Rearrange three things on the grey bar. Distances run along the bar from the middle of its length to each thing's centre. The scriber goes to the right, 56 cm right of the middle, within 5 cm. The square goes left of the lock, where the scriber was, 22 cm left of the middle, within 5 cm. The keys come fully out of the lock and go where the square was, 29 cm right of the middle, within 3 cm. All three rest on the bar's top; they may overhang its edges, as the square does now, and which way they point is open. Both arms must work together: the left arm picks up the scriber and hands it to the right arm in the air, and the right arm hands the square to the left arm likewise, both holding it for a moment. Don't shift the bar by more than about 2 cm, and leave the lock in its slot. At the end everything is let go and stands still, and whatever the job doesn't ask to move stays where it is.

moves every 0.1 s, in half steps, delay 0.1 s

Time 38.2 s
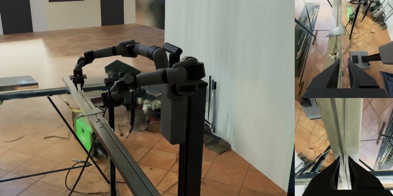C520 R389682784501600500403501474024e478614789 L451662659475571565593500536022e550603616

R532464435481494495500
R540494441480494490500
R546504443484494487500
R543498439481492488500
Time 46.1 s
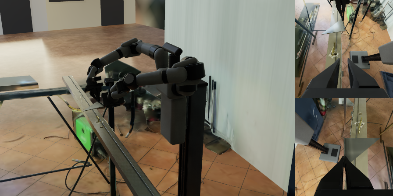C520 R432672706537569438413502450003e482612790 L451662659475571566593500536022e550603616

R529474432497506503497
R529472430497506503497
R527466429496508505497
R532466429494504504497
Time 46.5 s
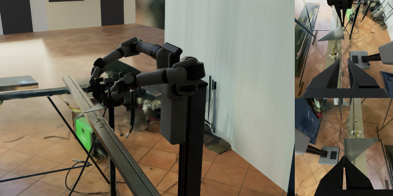C520 R436671694532570436410502457003e481610788 L451662659475571566593500536022e550603616

R522470453494500504497
R514474463497502503497
R514474463497504503497
R518474460496502505497e493500497
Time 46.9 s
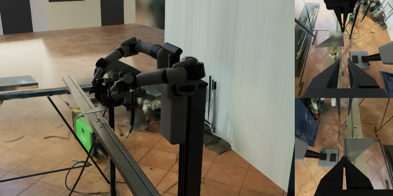C520 R439670686529570435408502461003e480610786 L451662659475571566593500536022e550603616

R521474463494500504497e493500497
R514474469
R511480476
R512480475497500501497
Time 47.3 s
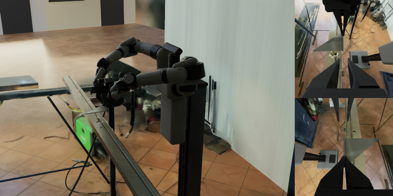C520 R441669682527569433407501463003e478610785 L451662659475571566593500536022e550603616

R515476473
R515474473497500503497
R511474478496500505497
R508476484496498505497
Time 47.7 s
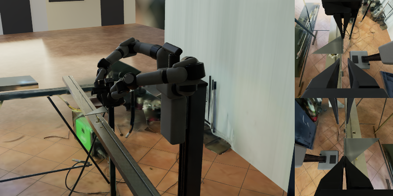C520 R443669679527570433406502465003e477610784 L451662659475571566593500536022e550603616

R507476488
R507476488
R506476490
R506476490
R505480491
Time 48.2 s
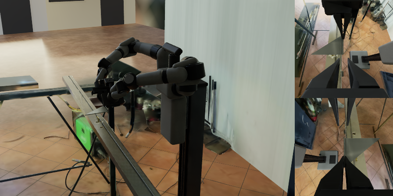C520 R443668678526570433407501464003e477610784 L451662659475571566593500536022e550603616

R502486494
R501492496
R499494497
R501494498
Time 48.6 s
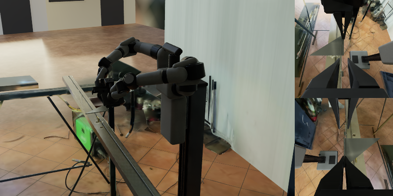C520 R443667678526569433407500464003e477610784 L451662659475571566593500536022e550603616

R501494498
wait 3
L492504514
L487508527
L483510532
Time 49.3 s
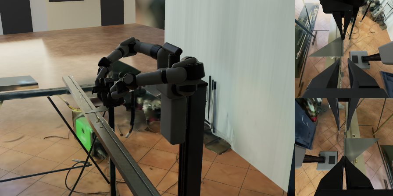C520 R443667677526569432407500464003e477610784 L450662661475571566593500536022e549603616

L485508527
L492502516
L494504510
L495506509
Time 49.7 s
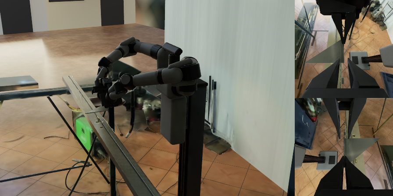C520 R443667677526569432407500464003e477610784 L448664665475571566593499536022e545604615

L496510511
L496512511
L496512509
L497512507
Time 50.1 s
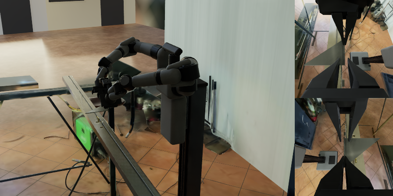C520 R443667677526569432407500464003e477610784 L447666666475571566593500536022e544604615

L500508506499498502478
L501504503499500502478
L504502501500500500490
hold
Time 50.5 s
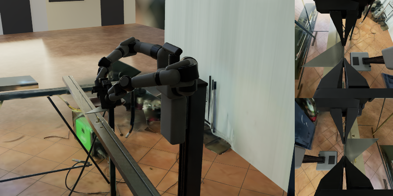C520 R443667677525569432407499464003e477610784 L447667667474571566593500536003e543604615

hold
hold
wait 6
R500498500500500500520
R500498500500500500520
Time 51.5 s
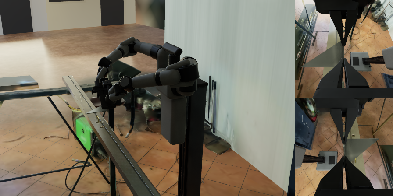C520 R443667677525569432407499464004e477610784 L447667667474571566593500536003e543605615

R500498500500500500516
R499504504 L493484502
R499504504 L493484502
R499504504 L493484502
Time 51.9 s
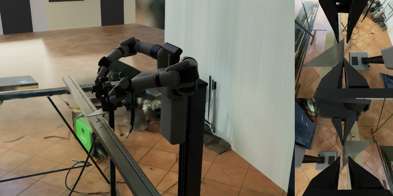C520 R443666677525569432407498464021e477609784 L448669667475571566593498537003e543605615

R499502504 L496488500
R498500506 L508494473
R498496506 L521496446
R497494507 L530498428
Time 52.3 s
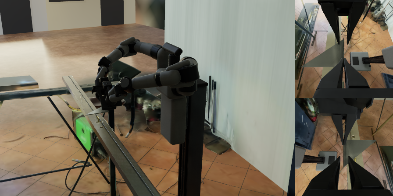C520 R443666677526569432407499464021e477609784 L448668665475571566593500536003e545605615

R495494507503500499500 L532504422
R491492507506502500500 L535508426501496496498
R487492506507502503500 L534506428
R485494501509502504510 L533506427
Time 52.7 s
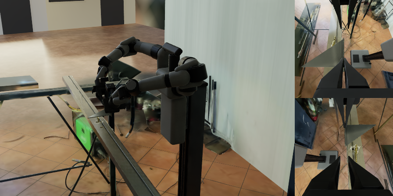C520 R443666678526570434407501464021e478609784 L453667652473571565593501537003e553605615

R487498495511500504510 L535506426
R487500495511500504506 L534508428
R488498493511500504500 L534510428
R487500495514500503500 L536508430
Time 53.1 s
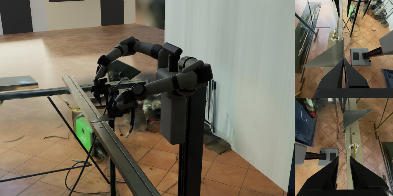C520 R442667678525575439407502464030e476608781 L458667637473571565593501537003e559605615

R488500493512500502500 L536508430501498496498
R488500493511500504500 L536506428
R485500494513500505500 L534504428
R486500492513500505500 L534502429501498498498
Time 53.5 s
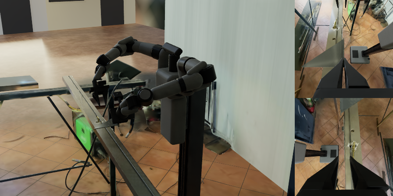C520 R440668676524580446407504464030e473607777 L464668624473571565592500538003e562606615

R488498491511500504500 L533502431e514510492
R488500493512500502500 L533502431
R487500495512500502500 L536508430
R486500492511500504500 L540514430503498497498
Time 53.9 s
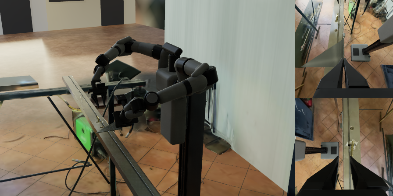C520 R438669675523585453407505464030e471607772 L469667610472571565592501539003e564608614

R488500491513500505500 L536504430
R488500493513500505500 L533500431
R488500493514500503500 L530506434501498498498
R487502495514500503500 L529516441
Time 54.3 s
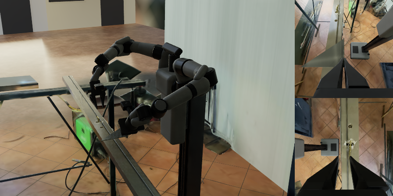C520 R437670674521589460407506464030e469606767 L476669596471571564592501540003e563610612

R490502494512500502500 L526518450
R494500498506500502500 L516510476
R492500499507502503500 L504518495
R490502498509502504500 L502526501
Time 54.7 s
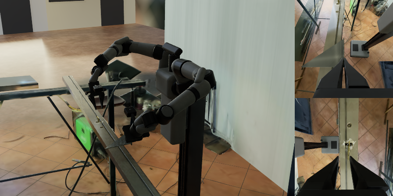C520 R436671672520592466407508464030e467605763 L480672587471572563591500542003e561612611

R491502496510500502500 L502530501
R493500495508500501500 L504530495
R491500501506502502500 L502522494
R491500501506500502500 L501520496
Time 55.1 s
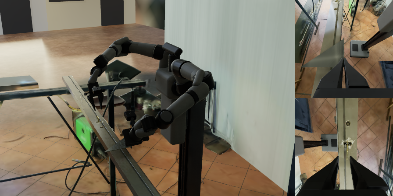C520 R434672672520594471407509465030e467605760 L480676587472571564591500540003e559613610

R491500501507500503500 L503518499
R490502498510502502500 L503520499
R491500496510502502500 L503520499
R491500496507500503500 L503518499
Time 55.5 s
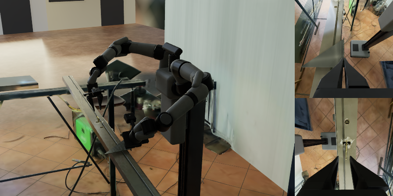C520 R433672671519595476407510465030e466605757 L479679587471571564591500540003e558614609

R496498500 L504512500
R497498503 L504508500
R494498504 L504504500
R495498502 L504504500
